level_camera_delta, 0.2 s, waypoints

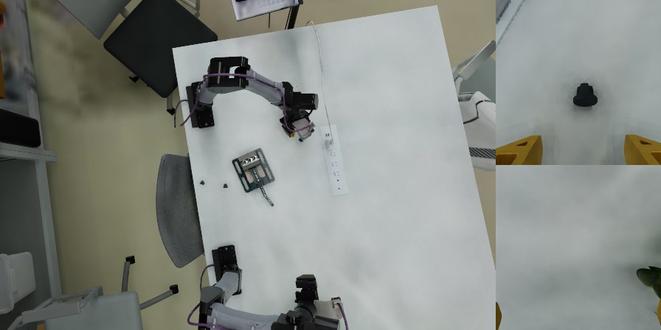R 209 963 -348, 42 90 8, 15 2 -99, 93. L 212 1221 223, 32 81 -50, -83 -2 -55, 46. Camera 1262, 0 100 7, 100 0 0

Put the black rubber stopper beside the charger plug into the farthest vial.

R500500500 L501491495494502496501
